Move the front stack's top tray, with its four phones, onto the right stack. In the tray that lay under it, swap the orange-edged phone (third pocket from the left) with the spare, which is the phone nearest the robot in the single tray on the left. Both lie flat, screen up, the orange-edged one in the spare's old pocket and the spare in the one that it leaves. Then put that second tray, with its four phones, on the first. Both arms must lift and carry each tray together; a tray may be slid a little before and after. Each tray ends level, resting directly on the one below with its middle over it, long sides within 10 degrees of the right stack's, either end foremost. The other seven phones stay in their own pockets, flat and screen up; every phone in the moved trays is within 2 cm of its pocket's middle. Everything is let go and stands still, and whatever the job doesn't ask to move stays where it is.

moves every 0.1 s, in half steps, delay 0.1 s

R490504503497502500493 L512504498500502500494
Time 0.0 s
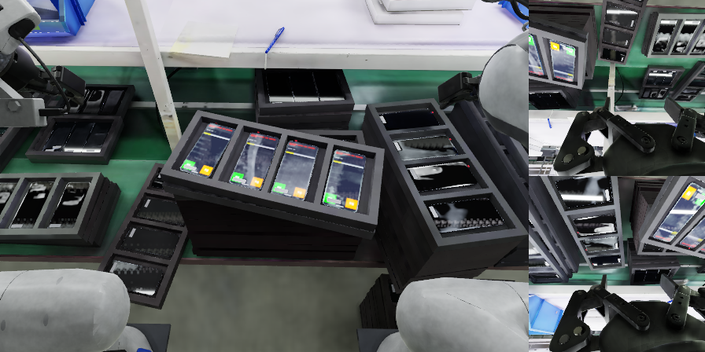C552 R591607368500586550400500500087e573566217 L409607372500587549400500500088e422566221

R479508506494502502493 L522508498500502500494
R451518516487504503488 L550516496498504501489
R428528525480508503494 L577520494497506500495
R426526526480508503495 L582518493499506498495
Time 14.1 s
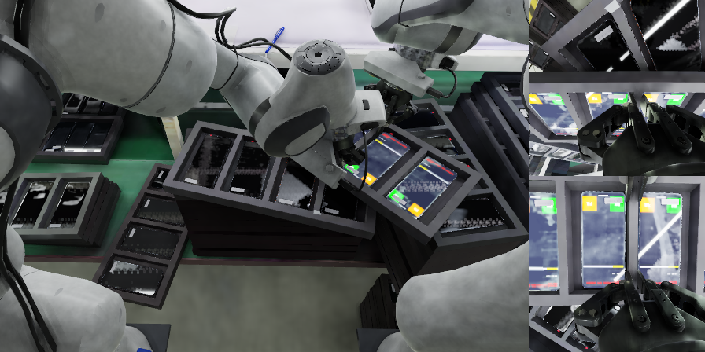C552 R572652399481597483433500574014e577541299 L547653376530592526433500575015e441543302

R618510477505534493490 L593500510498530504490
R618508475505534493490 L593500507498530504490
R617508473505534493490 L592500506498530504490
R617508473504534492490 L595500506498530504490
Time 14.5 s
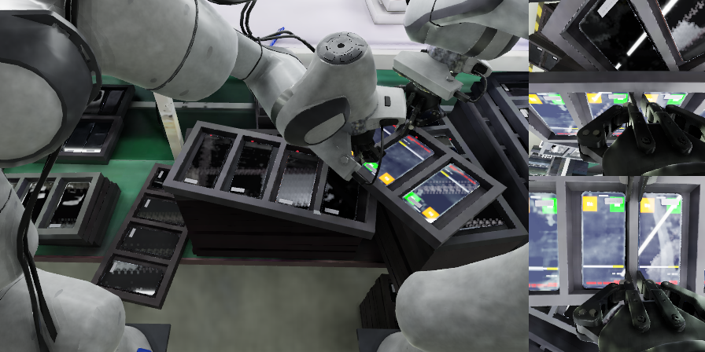C552 R586652397478597486444500583014e580541298 L559653378533592521444501583015e445547312

R614508473504534492490 L593500507499530506490
R615508474504534492490 L594500509499530506490
R615508474504534492490 L596500511499530506490
R614508476504534492490 L595500513499530506490
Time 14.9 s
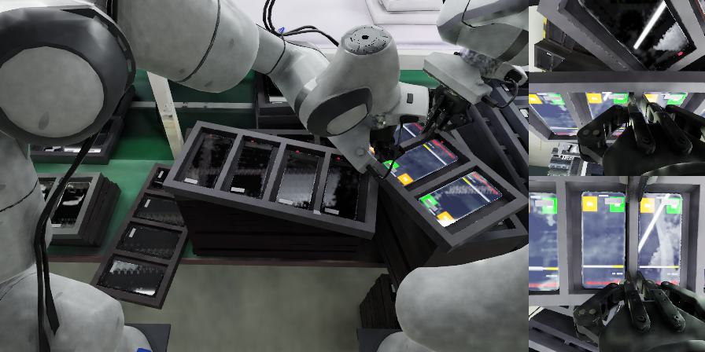C552 R601652394477597489456500590014e582540296 L571653379536592516457501590015e449552321

R615508480502534493490 L596500518499530506490
R616510481502534493490 L599502521499532506490
R611510485502534493490 L596502523499530506490
R612516490502534493490 L598508529501530504490
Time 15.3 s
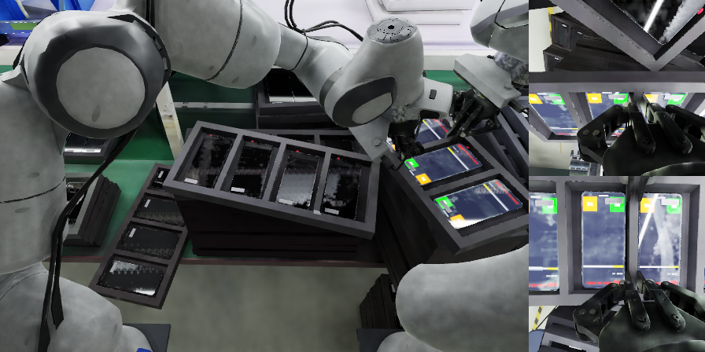C552 R617652390476597493471499596014e584541296 L585653380538592510472501596015e456562329

R613526494501532494490 L600516532501528504490
R595542501499526493490 L583532533501522504490
R577558507498520494490 L567548533501516504490
R552568523498514494490 L543558540501510504490
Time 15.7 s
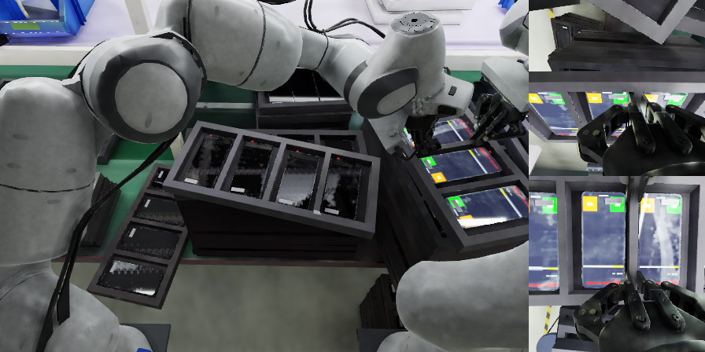C552 R629654390476597497483498599014e587542298 L596656384539592505484501599015e463571335

R533570532496510495490 L526558546501506504490
R523554528497508497490 L516542539501504504490
R519544531497506497490 L512530537
R518534529497504497490 L512520534
